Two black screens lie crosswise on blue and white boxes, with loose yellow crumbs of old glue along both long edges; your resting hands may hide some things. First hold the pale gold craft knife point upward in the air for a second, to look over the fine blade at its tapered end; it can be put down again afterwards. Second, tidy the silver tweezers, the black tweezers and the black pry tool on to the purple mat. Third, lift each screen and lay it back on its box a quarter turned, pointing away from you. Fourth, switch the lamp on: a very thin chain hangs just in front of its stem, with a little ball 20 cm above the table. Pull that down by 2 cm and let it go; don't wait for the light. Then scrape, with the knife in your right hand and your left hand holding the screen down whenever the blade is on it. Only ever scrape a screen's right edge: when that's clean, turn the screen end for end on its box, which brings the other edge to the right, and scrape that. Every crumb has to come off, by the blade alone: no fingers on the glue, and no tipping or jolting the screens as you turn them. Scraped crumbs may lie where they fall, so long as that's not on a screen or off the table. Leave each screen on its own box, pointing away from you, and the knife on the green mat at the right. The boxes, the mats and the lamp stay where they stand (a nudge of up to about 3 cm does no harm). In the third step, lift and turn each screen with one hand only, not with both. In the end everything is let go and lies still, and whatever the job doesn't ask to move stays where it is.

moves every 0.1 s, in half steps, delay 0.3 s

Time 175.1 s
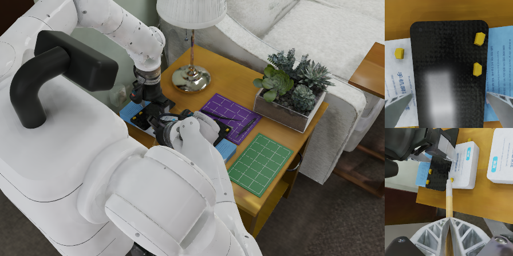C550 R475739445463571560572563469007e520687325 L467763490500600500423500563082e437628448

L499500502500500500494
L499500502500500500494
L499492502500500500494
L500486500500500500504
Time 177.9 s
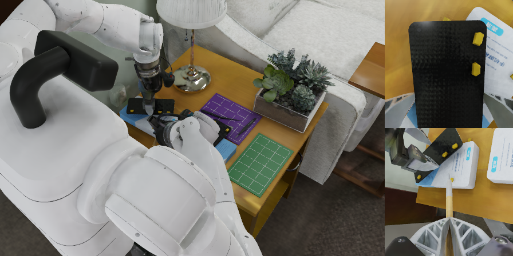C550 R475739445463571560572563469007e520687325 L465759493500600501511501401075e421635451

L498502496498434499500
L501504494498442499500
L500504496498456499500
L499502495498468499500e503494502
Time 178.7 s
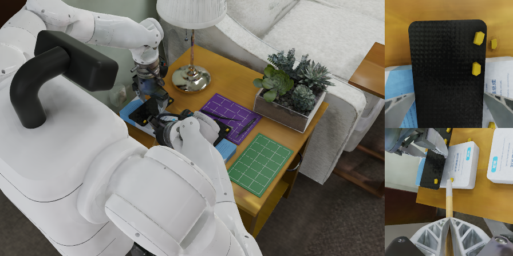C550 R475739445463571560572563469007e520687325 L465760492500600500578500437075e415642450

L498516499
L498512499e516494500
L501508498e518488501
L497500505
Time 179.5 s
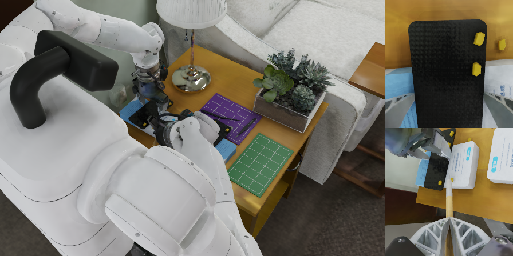C550 R475739445463571560572563469007e520687325 L465763492500600500577500437075e419641450

L502500501500498500514
L502500501500498500514
L502500501500500500510
hold
hold
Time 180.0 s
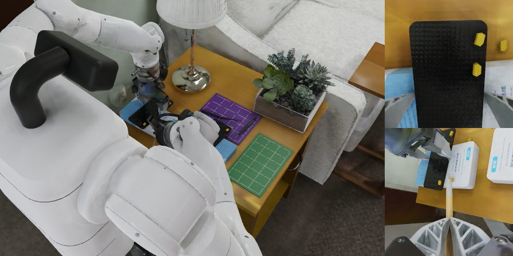C550 R475739445463571560572563469007e520687325 L465763493500600500578500437083e419641450

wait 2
L499492497
L499484497
L502474501
L503468502
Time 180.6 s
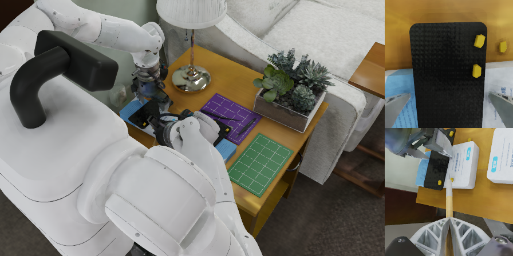C550 R475739445463571560572563469007e520687325 L465763493500600500578500437088e419641450

L503478502
L503492499e505484503
L501498498e506488501
hold
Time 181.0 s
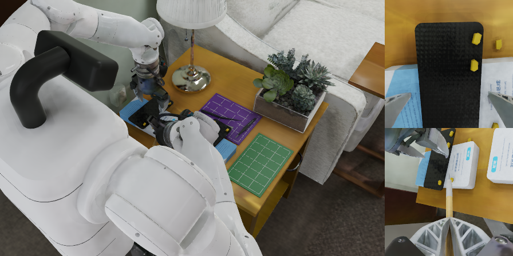C550 R475739445463571560572563469007e520687325 L465759493500600500578500437088e417638451

hold
hold
hold
hold
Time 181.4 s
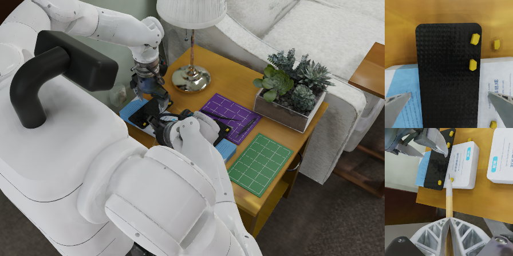C550 R475739445463571560572563469007e520687325 L466758493500600500578500437088e417637451

R486502527 L497500505497500486460
R473504554 L496500511493500473460
R474496543 L487500513494498483460
R477492542 L487508511495498488460
R478500545 L494510510495500485460
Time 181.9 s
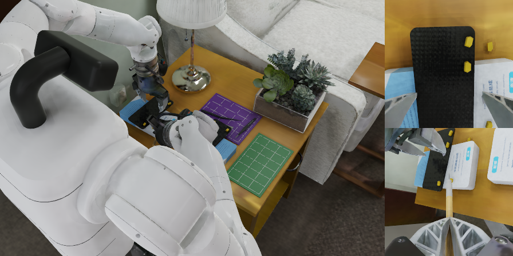C550 R473741449464572559572562468007e519687328 L466758493510599497577490436056e415637451

R472498546 L484514516495498485474e498506499
R476494540 L486512515497498489493e504504500
R483496529 L487508513499500495500
R486496524 L497506510498500492500
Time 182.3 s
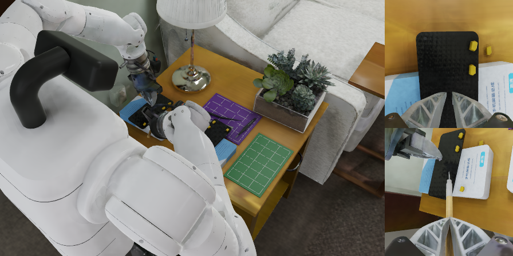C550 R469741456464572559572562468007e516687336 L465759495520598494575481437004e412638451

R488498521 L494510506497498489500
R489496519 L491512504496498491500
R491496515 L490510506497500493500
R492496514 L494510506499500495500
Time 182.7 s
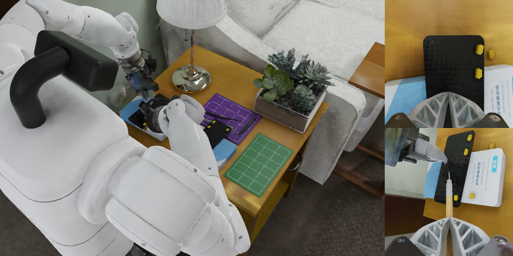C550 R466741462464572559572562469007e513687342 L465760497528596491574473438000e412639451

R493498512 L495510504499500495500
R493498512 L493508503499500495500
R490498513 L493508503499498495500
R492496509 L496506502
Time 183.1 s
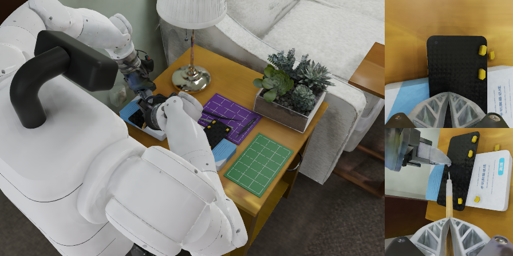C550 R465741464464572560572562469007e512687344 L464762497533594489572468439000e412642450

R495496504 L497504501
R498498503
R498498503
R499496502
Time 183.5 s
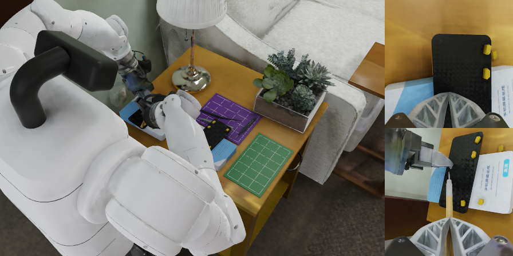C550 R464741465464572560572562469007e511686345 L463762498535593489572466439000e412644450

R499496502
hold
L500502500
hold
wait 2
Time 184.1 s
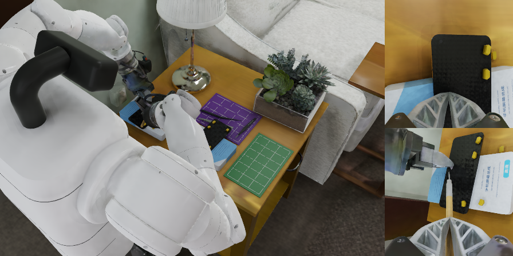C550 R464741466464571560572562469007e511686346 L463762498535593489572466439000e413644450

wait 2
R482520487
R467540473
R456556460
R459560459
R466556463
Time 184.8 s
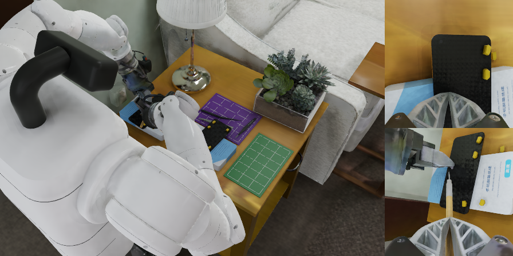C550 R462743465464571560572563469007e511687345 L463762498535593489572466439000e413644450

R482542475
R497532489
R509520493
R513512494
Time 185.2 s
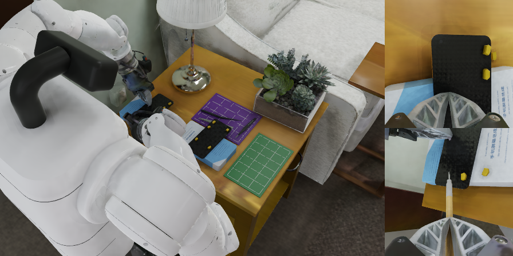C550 R454753458463571560572563470007e508689341 L463762498535593489572466439000e413644450

R528506491
R541504490
R539504493
R529506494
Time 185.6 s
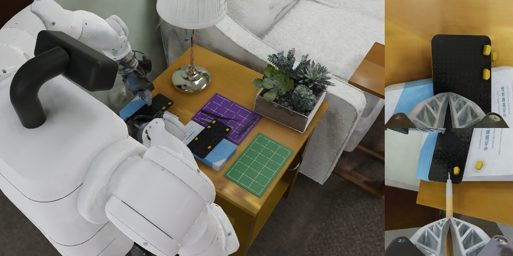C550 R455755458463571560572563469007e508689340 L463762498535593489572466439000e413644450

R524504495
R524504495
R516492496
R508480498
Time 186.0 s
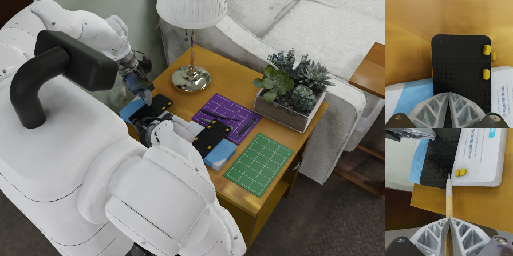C550 R462756456463571560572563469007e512688338 L463762498535593489572466439000e413644450

R511482528
R518492555
R522488573
R520492577
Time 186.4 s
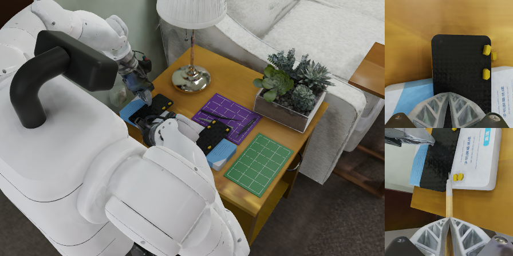C550 R464754457463572559572562469007e513687340 L463762498535593489572466439000e413644450

R520498577
R523502574
R515506546 Le511494502
R506512517 Le511494502
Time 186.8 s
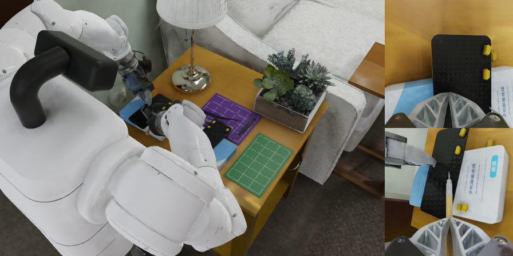C550 R467753469463572559571563469007e512685349 L463762498535593489572466439000e413644450

R504514500 L496502500
R514508497 L496502500
R529502494 L496502500
R543504491 L496502500
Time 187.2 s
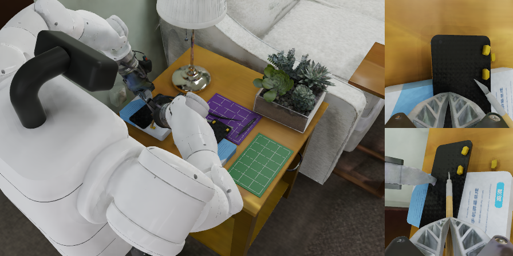C550 R470755477463571560572563469007e511681358 L464762498536593489572465440000e414643450

R539504493 L496502500
R529506494 L496502500
R524504495 L496502500
R525504494 L496502500
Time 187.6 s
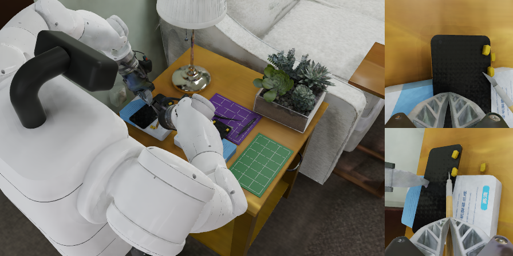C550 R475755476463571560572563469007e513681357 L464762498536593489572465439000e414643450

R518492497 L496502500
R510480499 L496502500
R495480516 L496502500
R487488530e477492526 L496502500
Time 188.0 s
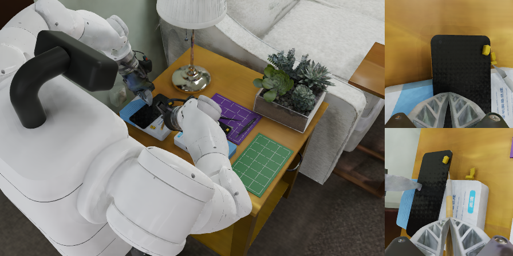C550 R478755475463572559572562469007e514680356 L464762498536593489572465439000e414643450

R481498540 L496502500
R474504543 L496502500
R485512526 L496502500
R493514512 L496502500
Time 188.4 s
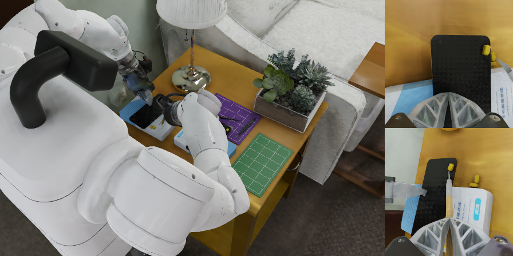C550 R477753478464572560572562469007e513679359 L464762498536593489572465439000e414643450

R507514500 L496502500
R515508495 L496502500
R527504490 L496502500
R534502485 L496502500
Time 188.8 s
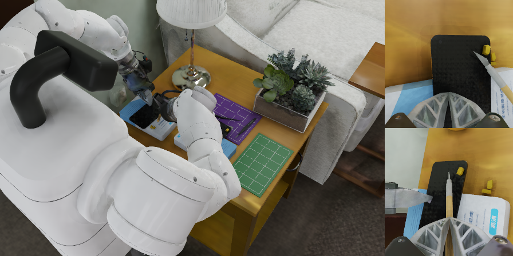C550 R475755483463571560571563469007e510677364 L464762498536593489572465439000e414643450

R539506486 L496502500
R538510483 L496502500
R526498488 L496502500
R516484493 L496502500
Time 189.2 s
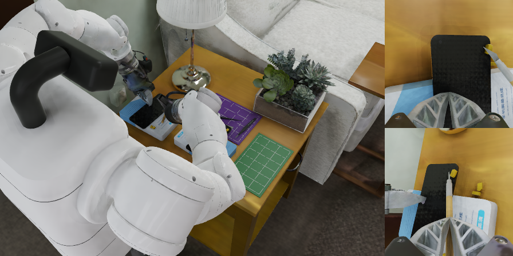C550 R479755481463571560572563470007e512677363 L464762498536593489572465439000e414643450

R480476483 L496502500
R457476467 L494502499
R453486462 L494502499
R455488462 L496502500
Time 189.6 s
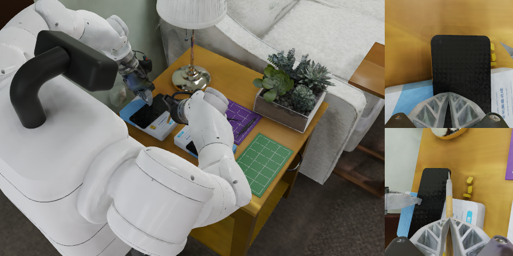C550 R482751480464572560572562469007e514679359 L464762498536593489572465439000e414643450

R459488464 L496502500
R457488467 L494502499
R469492474 L494502499
R477490480 L494496499
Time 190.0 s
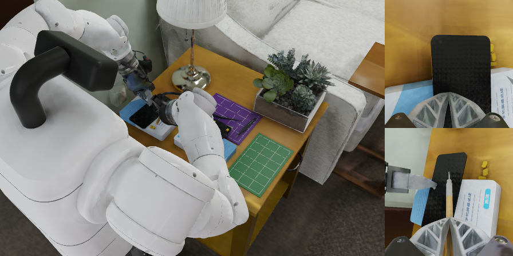C550 R472747473464571560572562470007e513683352 L464762498536593489572465439000e414643450

R484490484 L494492499
R487490487 L497490501e502484504
R490492489 L501488503e504484505
R492494490 L501490503
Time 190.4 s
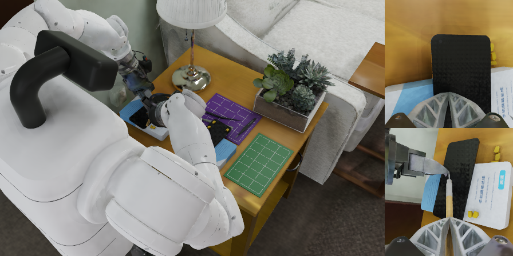C550 R467745469464571560572562470007e511685349 L463762498535593489572466439000e414643450

R493496491 L503490502
R495498492 L502490504
R497496493 L502490504
R497496493 L501492503
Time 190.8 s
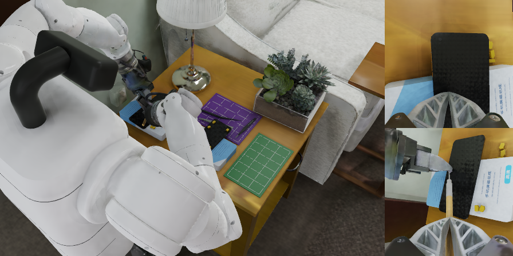C550 R465742468463571560572562470007e510686347 L463761498535593489572466439000e414641451

R497498493 L499492502
R499502495 L501494503
R500504496 L501496503
R502504497 L502496501
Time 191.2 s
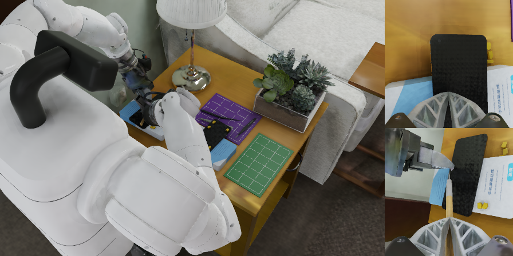C550 R463741467463571560572563470007e509687347 L463760498535593489572466439000e413640451

R502504497 L502496501
hold
hold
hold
hold
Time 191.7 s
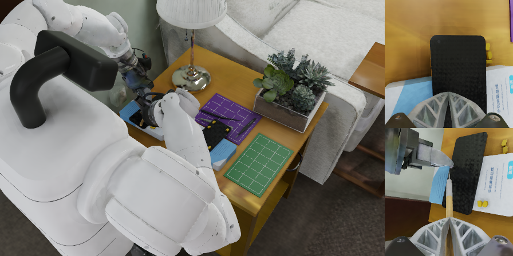C550 R463741467463571560572562469007e510687345 L463760498535593489572466439000e413639451

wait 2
R524498487499506502493 L524492484497502498500
R548498470497510501493 L549484469493502496500
R539504474497508498493 L543486474495502497500
R535506472498504499493 L546494474
R544502468498504499493 L554498467497500498500
R560504461497506498493 L572496457494502494500
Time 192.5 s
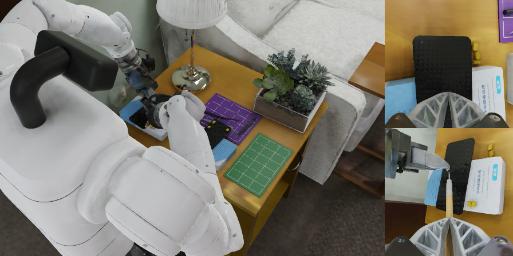C550 R469740464466572561570562465007e511688342 L468758494536592486571463440000e414638451

R537504473 L546498474
R538506471498504499493 L544500473
R547502465 L554502467498502499500
R561504460498506499493 L572500457495504497500
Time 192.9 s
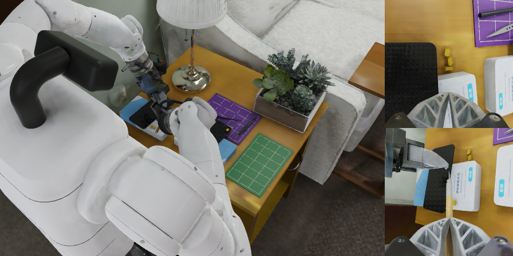C550 R478740458468573561569562462007e515688335 L478757489538591484570461441000e417638451

R539504474 L544502473
R537506473 L539506474
R545502467498504499493e532488466 L551508470498500499500
R563504461497506498493 L570506453496502495500
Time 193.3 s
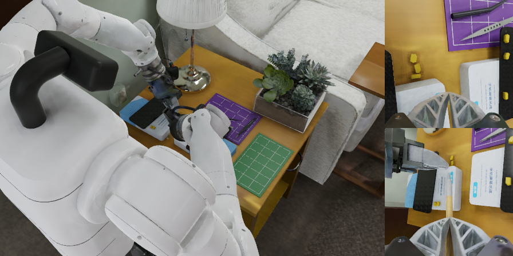C550 R487740452471573561568561460007e519687329 L488757482538591482569459441000e421638451

R540506472 L542506472
R538504476498504499493 L537508478
R534500474 L541510473498500499500
R540502472498504499493 L548508470
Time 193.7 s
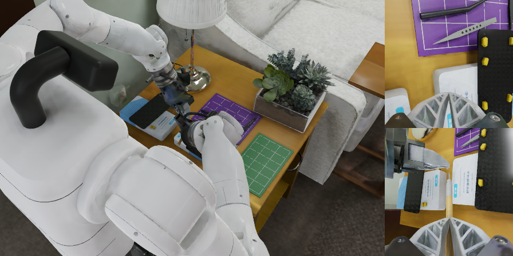C550 R497741446473574561567560457007e524685322 L499758476539590480569457441000e427640449

R532504477 L536510479497500498500
R522504483500502500493 L526508483
R518502485500504500493 L520510486
R516502489e514490488 L517510487498502499500
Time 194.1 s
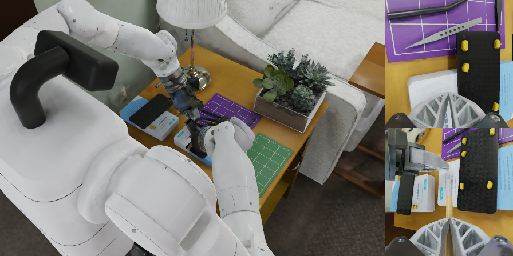C550 R503741442474574562566560455007e526684318 L506760472540589479568456442000e430642448

R512502491498504499493e515490490 L515510490
R513500494 L511508493497500501500
R510498494 L510506492
R508500495500502500493 L511506493
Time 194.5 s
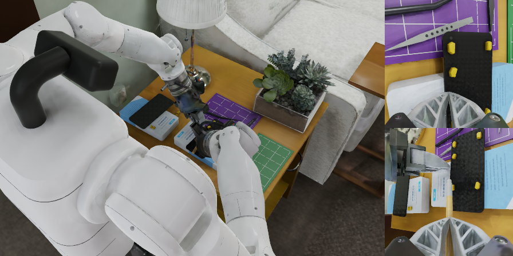C550 R507741439476575562564560452007e528682315 L510761469540589478568454442000e434645446

R508498495 L509508493498500499500
R506500494 L509508493
R508500495 L506506494
L503504495
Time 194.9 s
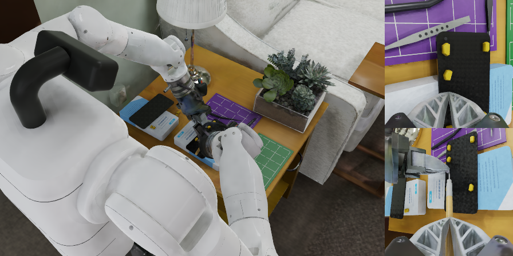C550 R508741438477575562564560452007e529682314 L512762468541588476568454443000e436646445

L499504497
L499504497
L499504497
L499504497
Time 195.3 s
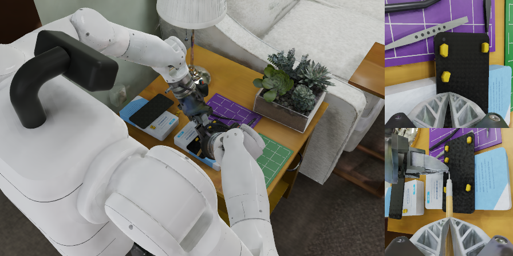C550 R510741437477575562564559451007e529681313 L513762468541588476568453443000e437647445

L499504497
L499504497
L499504497
R494520499 L499504497
R489538496 L498504496
R480560490 L498504496
R477566491 L497504498
R484552493 L497504498
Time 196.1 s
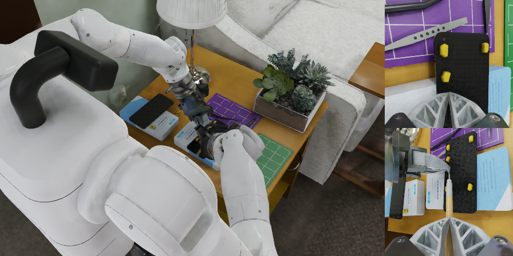C550 R509744437477575562564560452007e529682313 L513762468541588476568453443000e437647444

R493534496 L497504498
R507514497 L497502498
R510508492 L497502498
R525504485 L497504498
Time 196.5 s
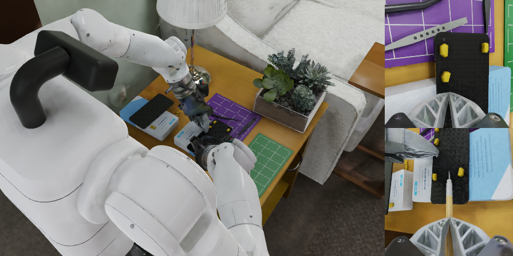C550 R506754436477575562564560452007e527683312 L513762468541588476568453443000e437647444

R536504479 L497504498
R539506477 L497502498
R534508478 L497502498
R521496484 L497504498e510496499
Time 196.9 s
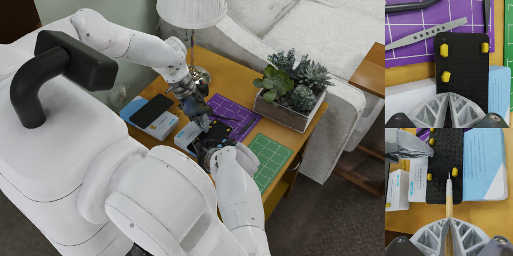C550 R509754434477575562564560452007e528682311 L513762468541588476568453443000e437647444

R510484492 L498504499e511494497
R511480528 L496504500
R520488556 L495502501
R518486555 L495502501
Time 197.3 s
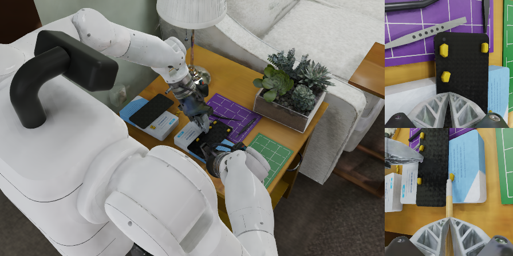C550 R513753431477575562564560452007e530680310 L513762467541588476568453444000e437647444

R515490558 L495502501
R518498567 L495504501
R516494556 L495504501
R516494559 L495502501
